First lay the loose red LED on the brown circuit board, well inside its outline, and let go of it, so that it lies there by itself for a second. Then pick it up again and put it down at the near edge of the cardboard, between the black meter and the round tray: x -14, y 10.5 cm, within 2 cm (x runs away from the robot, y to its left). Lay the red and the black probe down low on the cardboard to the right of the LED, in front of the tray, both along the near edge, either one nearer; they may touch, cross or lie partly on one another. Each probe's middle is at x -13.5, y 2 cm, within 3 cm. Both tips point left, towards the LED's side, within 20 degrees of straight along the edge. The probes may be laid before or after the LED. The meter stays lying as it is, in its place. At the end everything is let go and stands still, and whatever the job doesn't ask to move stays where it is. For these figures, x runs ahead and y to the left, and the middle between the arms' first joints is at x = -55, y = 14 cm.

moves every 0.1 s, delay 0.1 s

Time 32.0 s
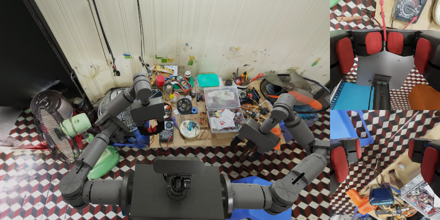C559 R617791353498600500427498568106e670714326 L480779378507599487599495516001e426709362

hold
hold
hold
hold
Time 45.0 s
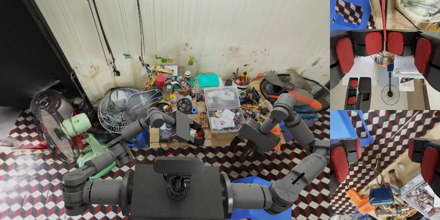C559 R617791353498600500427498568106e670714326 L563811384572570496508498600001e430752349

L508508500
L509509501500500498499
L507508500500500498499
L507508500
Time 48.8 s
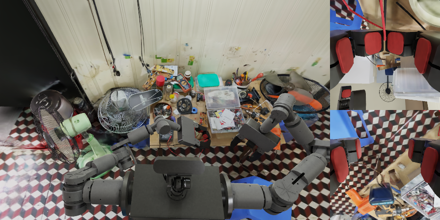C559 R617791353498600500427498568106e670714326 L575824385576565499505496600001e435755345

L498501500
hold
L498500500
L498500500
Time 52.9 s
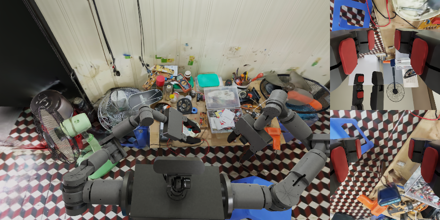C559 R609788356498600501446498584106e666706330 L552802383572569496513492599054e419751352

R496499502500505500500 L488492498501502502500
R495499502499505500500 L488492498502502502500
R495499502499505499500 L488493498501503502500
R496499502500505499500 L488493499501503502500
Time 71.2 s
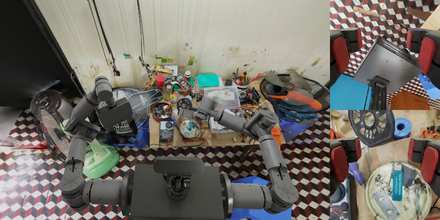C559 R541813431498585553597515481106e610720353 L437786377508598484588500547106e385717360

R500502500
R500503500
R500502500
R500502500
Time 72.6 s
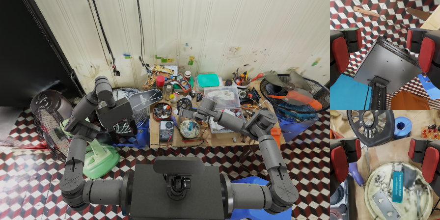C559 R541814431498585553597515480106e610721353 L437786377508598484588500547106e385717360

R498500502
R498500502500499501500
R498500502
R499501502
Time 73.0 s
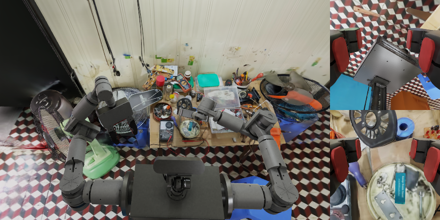C559 R540814432497585553597516481106e610721353 L437786377508598484588500547106e385717360

hold
R499501501
R498500501
R497500502
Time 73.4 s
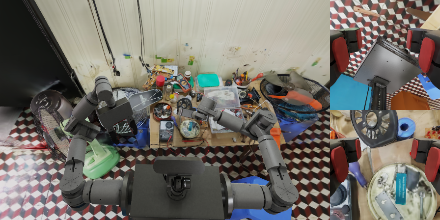C559 R540814432497585553597516481106e609721353 L437786377508598484588500547106e385717360

R498500502500499500500
R498500501
hold
R500500501
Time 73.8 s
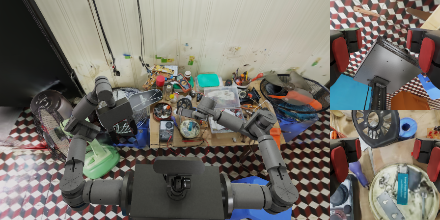C559 R539814433496585553597516482106e609721353 L437786377508598484588500547106e385717360

R500499501
hold
hold
hold
R500499499
hold
R500498499
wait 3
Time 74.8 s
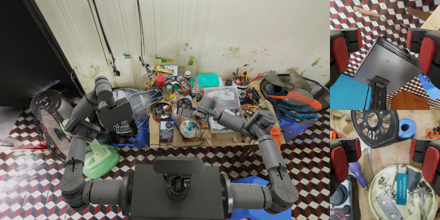C559 R539814433496585553597516482106e609721353 L437786377508598484588500547106e385717360

hold
hold
hold
R500501500
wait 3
R499503500502500500500
R497504500504499499500
R497502500503498499500
R497501500503498499500
R497500500503499499500
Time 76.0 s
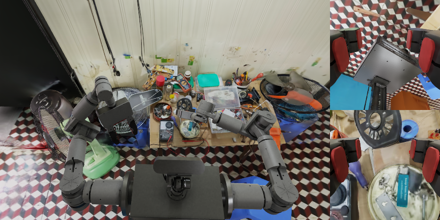C559 R538814433496582557598515485106e609722353 L437786377508598484588500547106e385717360

R497501500503499500500
R498501499503499500500
R498500499
R498501500502499500500
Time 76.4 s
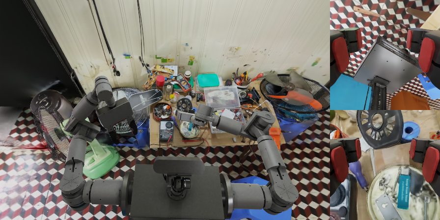C559 R537814433496580560598514487106e609722353 L437786377508598484588500547106e385717360

R497501500503499500500
R497500500503499499500
R495505497503499499500e498505499
R498503499503499500500
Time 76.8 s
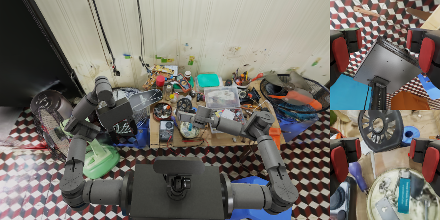C559 R537814434497578563598514489106e609723353 L437786377508598484588500547106e385717360

R497501500
R498502500502499500500
R497501500503499500500
R499503499
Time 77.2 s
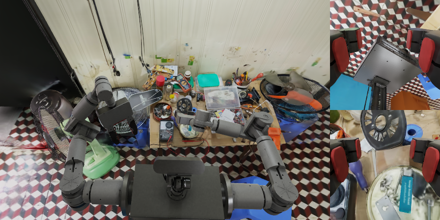C559 R536814433496575566599514491106e609724353 L437786377508598484588500547106e385717360

R499501500
hold
hold
hold
R500500500
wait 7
R500495500
R500490500
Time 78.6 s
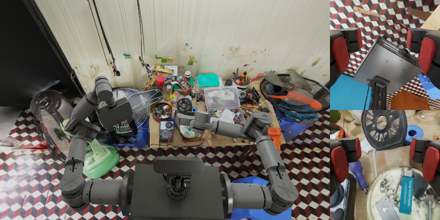C559 R536814433496575566599513492106e609724352 L437786377508598484588500547106e385717360

R504488499
R507487498
R513488497
R516489497501499499500
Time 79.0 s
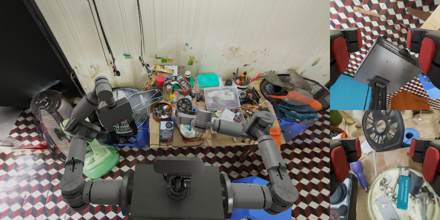C559 R537810432495575566599514492106e611722353 L437786377508598484588500547106e385717360

R511494499
R504498501
R501499500
hold
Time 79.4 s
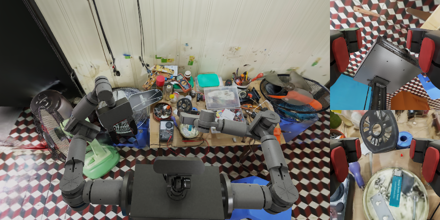C559 R540808432495574567599514492106e615720353 L437786377508598484588500547106e385717360

R505502501505501497479
R510503503509501495479
R508502502507501496511
R507503502507501496486
R508503503508501495478
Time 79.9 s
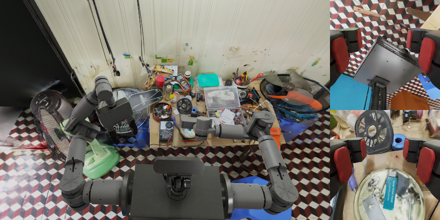C559 R544808432500568574599509491069e612723353 L437786377508598484588500547106e385717360

R507503501508501495516
R504501501505501497500
R503502501504501498487
R504504501505501498500
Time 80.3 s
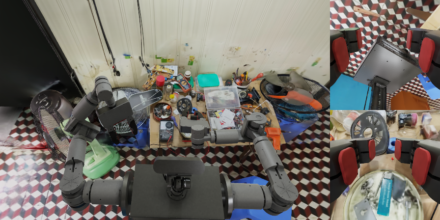C559 R546810432505561579600504491051e607726352 L437786377508598484588500547106e385717360

R505504501505500498520
R504504501505500499500
R504503501505501499514e496515496
R503503500504501498500e496515495
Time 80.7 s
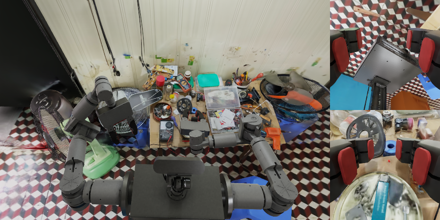C559 R548811433508555583599503489057e605730351 L437786377508598484588500547106e385717360

R502502500
R501501501502500500500
R502502501502500500492
R502502500502501499489
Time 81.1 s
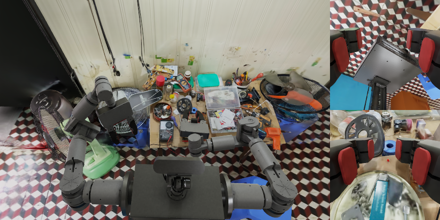C559 R549812433509552585599502489042e604734350 L437786377508598484588500547106e385717360

R502502500502501499514
R501502500502500499505e500512496
R501502501502500499500e501512495
R502503500502500499515
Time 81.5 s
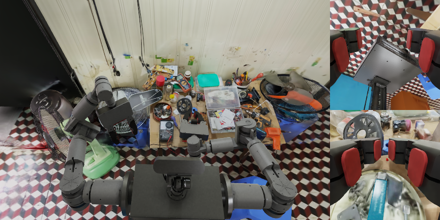C559 R549813433510549587599501488036e603737349 L437786377508598484588500547106e385717360

R501501500502500499509
R501501500502500499500
R502502500502501500514
R502502501
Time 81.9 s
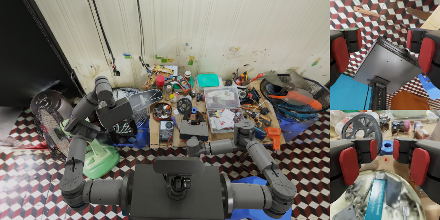C559 R550814433511546588599501487046e602740347 L437786377508598484588500547106e385717360

R501502500502500499500e501511495
R501501501502500499515e501513494
R501501501502500499507
hold
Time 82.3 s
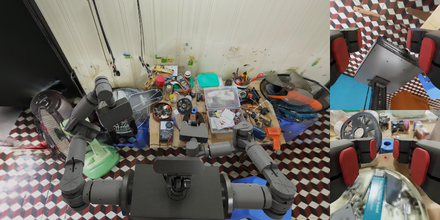C559 R550815433512544589599500487036e602744346 L437786377508598484588500547106e385717360

R501500500501500500515
hold
hold
R500500500500500500516
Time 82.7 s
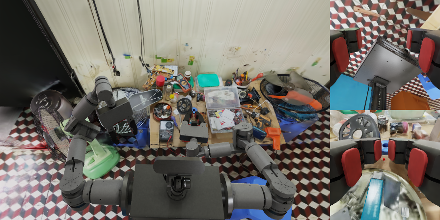C559 R551815434512543589599500486035e602744345 L437786377508598484588500547106e385717360

hold
hold
R500500500500500500514
hold
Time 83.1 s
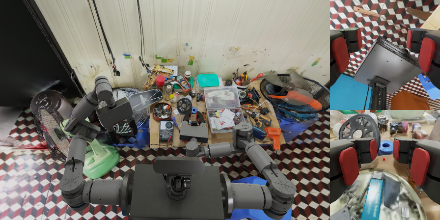C559 R551815434512543589599500486046e602744345 L437786377508598484588500547106e385717360

hold
R500500500500500500516
R500500500500500500505
hold
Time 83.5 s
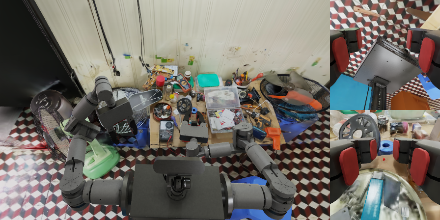C559 R551815434512543589599500486033e602744345 L437786377508598484588500547106e385717360

R500500500500500500517
hold
hold
R500500500500500500517
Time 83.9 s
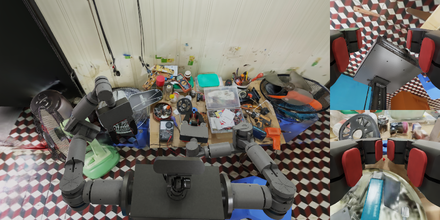C559 R551815434512543589599500486034e602744345 L437786377508598484588500547106e385717360

hold
hold
R500500500500500500516
hold
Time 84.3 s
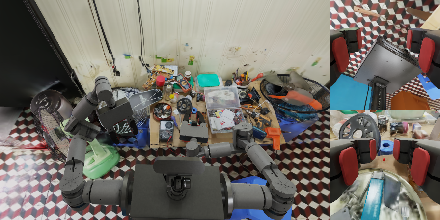C559 R551815434512543589599500486046e602744345 L437786377508598484588500547106e385717360

hold
R500500500500500500515
hold
hold
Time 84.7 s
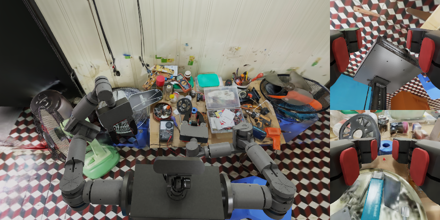C559 R551815434512543589599500486033e602744345 L437786377508598484588500547106e385717360

R501500500500500500520
hold
R499500500500500500508
R500500500500500500512
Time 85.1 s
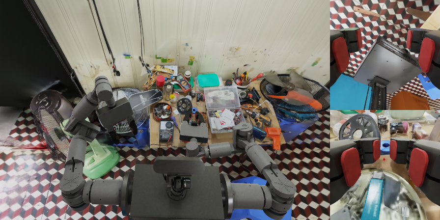C559 R551815434512543589599500486039e602744345 L437786377508598484588500547106e385717360

hold
R500500500500500500508
R500500500500500500513
hold
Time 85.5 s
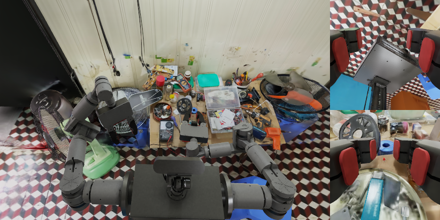C559 R551815434512543589599500486048e602744345 L437786377508598484588500547106e385717360

R500500500500500500510
R500500500500500500508
hold
R500500500500500500511
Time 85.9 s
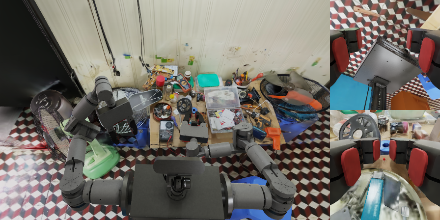C559 R551815434512543589599500486036e602744345 L437786377508598484588500547106e385717360

R500500500500500500514
hold
R500500500500500500509
R500500500500500500511
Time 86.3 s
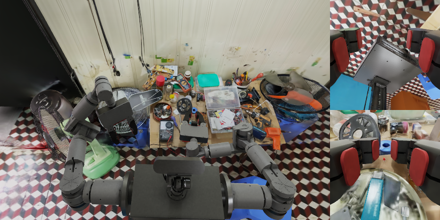C559 R551815433512543589599500486041e602744345 L437786377508598484588500547106e385717360

hold
R500500500500500500511
R500500500500500500511
hold
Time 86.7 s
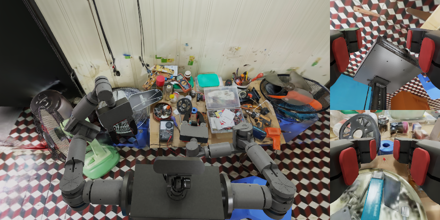C559 R551815433512543589599500486039e602744345 L437786377508598484588500547106e385717360

R500500500500500500510
R499500500500500500510
hold
R500500500500500500510
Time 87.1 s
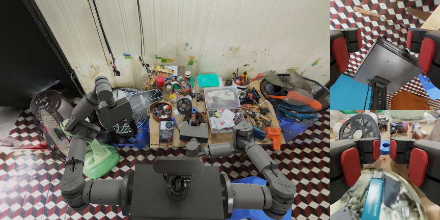C559 R551815433512543589599500486032e602744345 L437786377508598484588500547106e385717360

R500500500500500500511
hold
R500500500500500500510
R500500500500500500517
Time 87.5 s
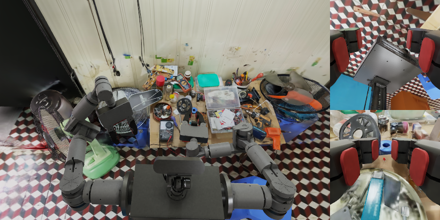C559 R551815433512543589599500486043e602744345 L437786377508598484588500547106e385717360

hold
R500500500500500500509
R500500500500500500513
hold
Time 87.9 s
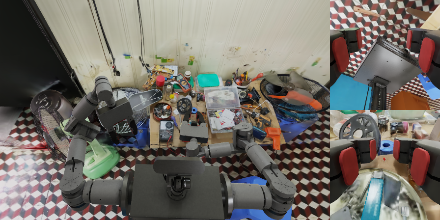C559 R551815433512543589599500486039e602744345 L437786377508598484588500547106e385717360

R500500500500500500510
R500500500500500500515
hold
R500500500500500500511
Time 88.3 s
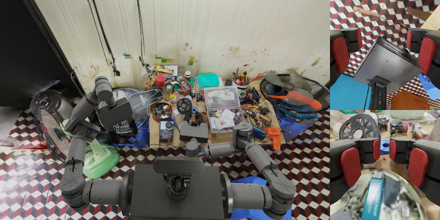C559 R551815433512543589599500486030e602744345 L437786377508598484588500547106e385717360

R500500500500500500508
hold
R500500500500500500516
hold
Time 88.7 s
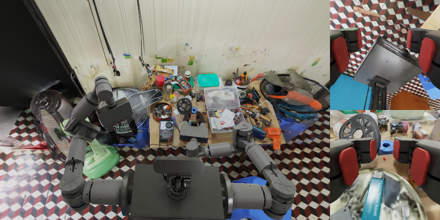C559 R551815433512543589599500486046e602744345 L437786377508598484588500547106e385717360

hold
R500500500500500500514
hold
hold
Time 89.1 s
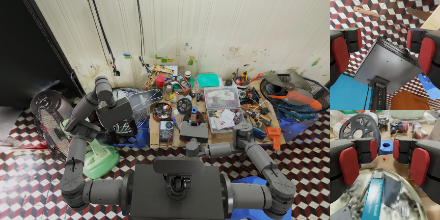C559 R551815433512543589599500486032e602744345 L437786377508598484588500547106e385717360

R500500500500500500518
hold
hold
R500500500500500500510
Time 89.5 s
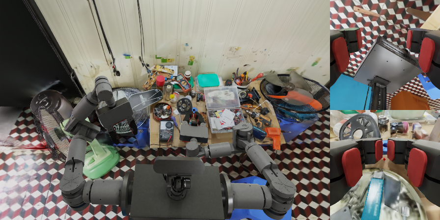C559 R551815433512543589599500486034e602744345 L437786377508598484588500547106e385717360

hold
hold
R500500500500500500524
hold
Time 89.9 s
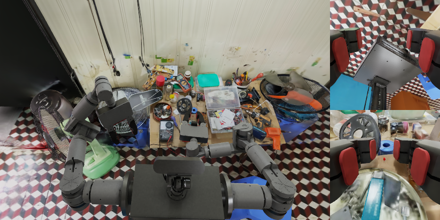C559 R551815433512543589599500486043e602744345 L437786377508598484588500547106e385717360

R501500500500500500506
R500500500500500500523
hold
R500500500500500500508
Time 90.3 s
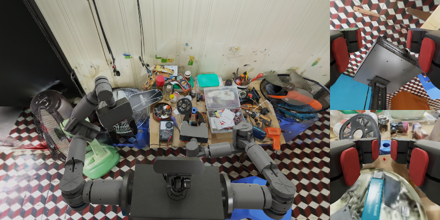C559 R551815433512543589599500486032e602744345 L437786377508598484588500547106e385717360

R500500500500500500515
hold
R500500500500500500508
R500500500500500500514
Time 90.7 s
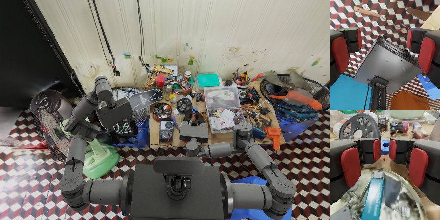C559 R551815433512543589599500486038e602744345 L437786377508598484588500547106e385717360

hold
R500500500500500500505
R500500500500500500515
hold
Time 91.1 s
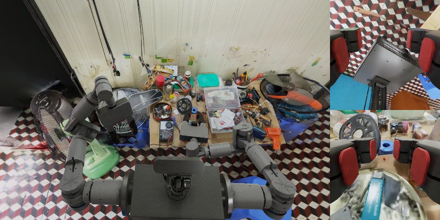C559 R551815433512543589599500486046e602744345 L437786377508598484588500547106e385717360

hold
R500500500500500500517
hold
R500500500500500500506
